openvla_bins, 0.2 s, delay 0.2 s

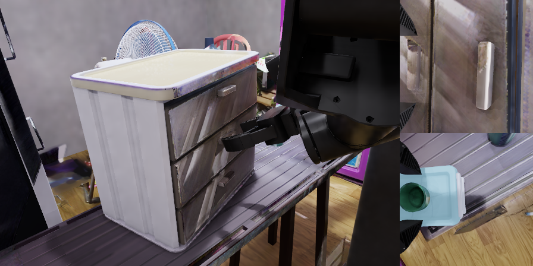R 379 -128 1099, 7 91 40, -18 -39 91, 63. L 70 9 626, -72 22 66, 56 -38 74, 87. Camera 457, -7 -91 -40

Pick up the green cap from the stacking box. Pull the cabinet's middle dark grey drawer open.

128 128 128 128 128 128 77 128 128 128 129 128 128 121
